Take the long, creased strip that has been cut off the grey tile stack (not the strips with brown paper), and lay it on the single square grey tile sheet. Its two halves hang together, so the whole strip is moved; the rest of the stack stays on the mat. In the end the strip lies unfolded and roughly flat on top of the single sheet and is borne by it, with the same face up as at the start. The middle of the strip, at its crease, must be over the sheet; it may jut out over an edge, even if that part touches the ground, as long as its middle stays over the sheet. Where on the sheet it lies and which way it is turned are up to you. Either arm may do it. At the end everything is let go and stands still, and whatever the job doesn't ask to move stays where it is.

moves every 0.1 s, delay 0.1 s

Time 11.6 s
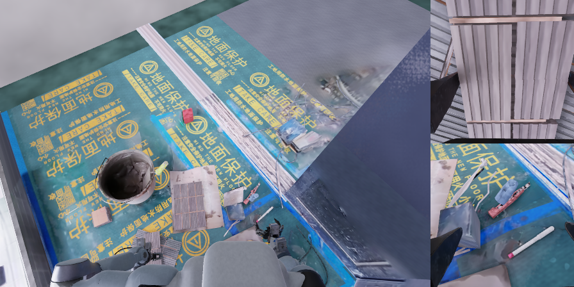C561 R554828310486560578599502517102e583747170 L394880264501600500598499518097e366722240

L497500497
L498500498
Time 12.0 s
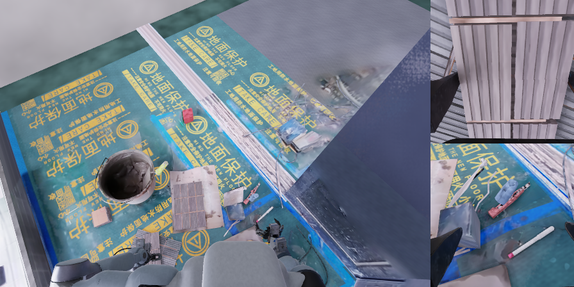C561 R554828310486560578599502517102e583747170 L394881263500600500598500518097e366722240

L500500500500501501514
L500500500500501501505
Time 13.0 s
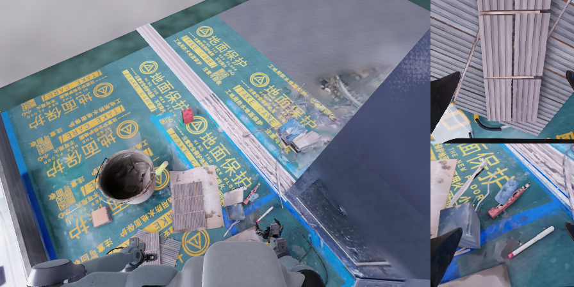C561 R554828310486560578599502517102e583747170 L392857262499600499599501517100e362700239

L505499503
L503500503
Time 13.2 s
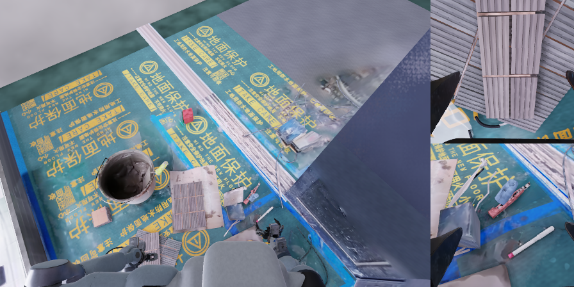C561 R554828310486560578599502517102e583747170 L393856262499600499599501517100e362699238

L502500503
L502500503
L502500502
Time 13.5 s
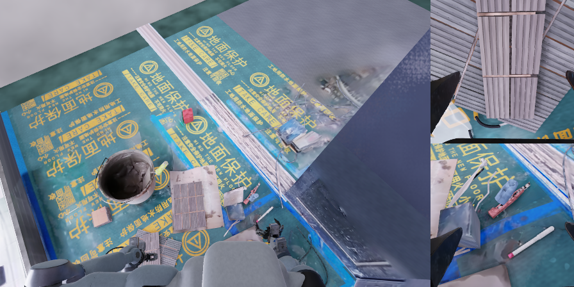C561 R554828310486560578599502517102e583747170 L393856262499600499599501517100e362699238

L502500502
hold
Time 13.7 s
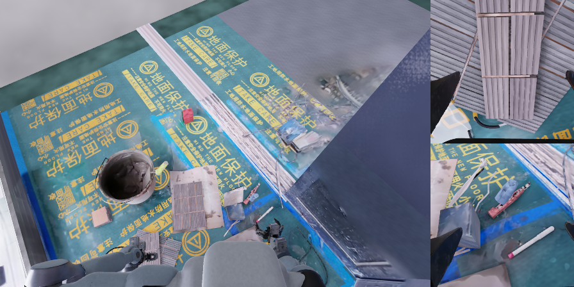C561 R554828310486560578599502517102e583747170 L393856262499600499599501517100e362699238

hold
hold
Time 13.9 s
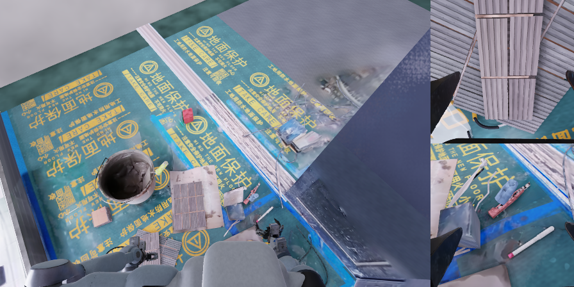C561 R554828310486560578599502517102e583747170 L393856263499600499599501517100e362699238

hold
hold
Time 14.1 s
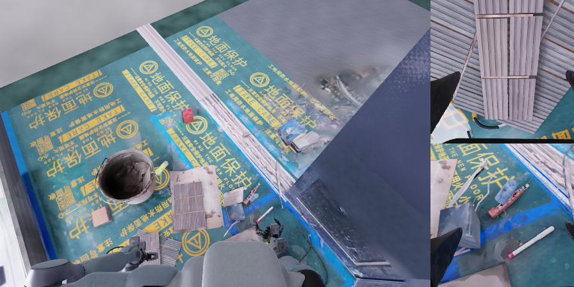C561 R554828310486560578599502517102e583747170 L393856263499600499599501517100e362699238

hold
hold
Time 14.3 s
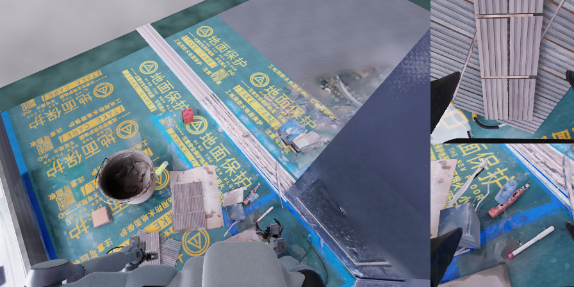C561 R554828310486560578599502517102e583747170 L393856263499600499599501517100e362699238

hold
hold
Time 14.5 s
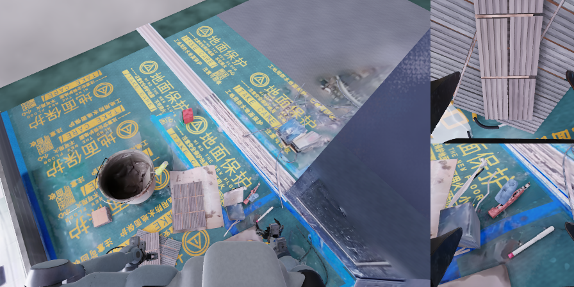C561 R554828310486560578599502517102e583747170 L393856263499600499599501517100e362699238

hold
hold
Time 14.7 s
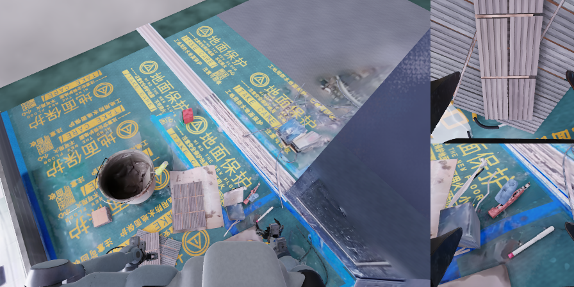C561 R554828310486560578599502517102e583747170 L393856263499600499599501517100e362699238

hold
hold
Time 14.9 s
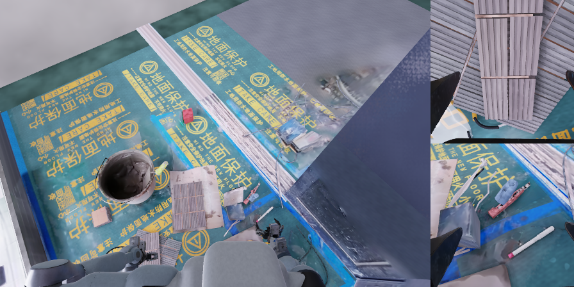C561 R554828310486560578599502517102e583747170 L393856263499600499599501517100e362699238

hold
hold
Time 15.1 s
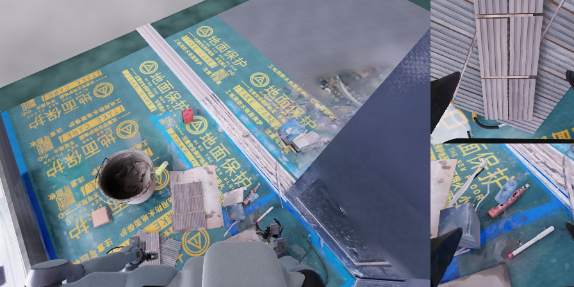C561 R554828310486560578599502517102e583747170 L393856263499600499599501517100e362699238

done
